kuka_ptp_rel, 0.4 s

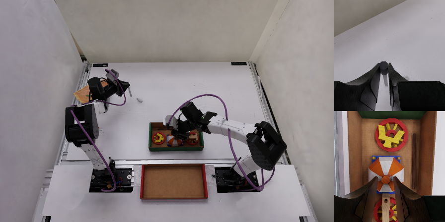R joints 45 87 50 -19 -30 -36, 195 -11 56, -1 70 -71, 100 2 0, 29. L joints 9 104 53 41 50 7, 475 253 132, 74 -66 -11, -66 -75 1, 15. Camera -181 18 937, 51 1 -86, 0 -100 -1

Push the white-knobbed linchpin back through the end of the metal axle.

R: PTP_REL {A1 -0.64, A2 -1.32, A3 12.52, A4 -12.20, A5 -0.04, A6 -0.65}
R: GRIP(29.9)
L: GRIP(0.0)
